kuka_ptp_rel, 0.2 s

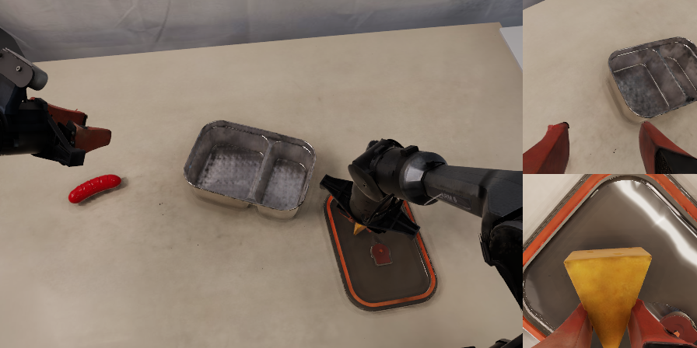R joints 24 100 -45 -12 36 71, 272 -237 35, 12 -13 -98, -68 -74 2, 25. L joints 3 92 -64 -56 52 76, 381 171 218, 44 -63 -65, -72 -67 16, 49. Camera -14 -24 717, 50 -6 -86, -13 -99 0

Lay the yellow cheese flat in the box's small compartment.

R: PTP_REL {A1 0.75, A2 -3.71, A3 -5.20, A4 1.50, A5 8.47, A6 -2.13}
R: GRIP(0.0)
L: PTP_REL {A1 -2.82, A2 -4.61, A3 1.57, A4 -4.10, A5 -4.10, A6 -6.88}
L: GRIP(49.6)
